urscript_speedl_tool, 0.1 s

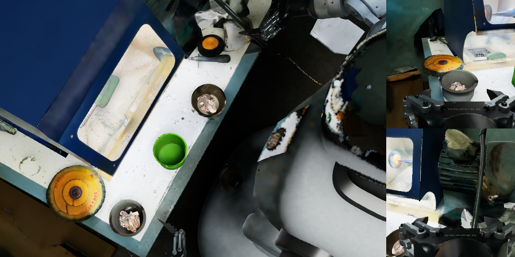R 117 994 525, -81 57 16, 21 3 98, 103. L -122 1136 15, -67 37 64, 69 0 73, 103. Camera 1197, 0 97 24, 100 0 0

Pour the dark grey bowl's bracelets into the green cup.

speedl(in_tool([0.000, 0.000, 0.000, 0.00, 0.00, 0.00]), a=5) # right
rq_move(0) # right
speedl(in_tool([0.000, 0.000, 0.000, 0.00, 0.00, 0.00]), a=5) # left
rq_move(0) # left
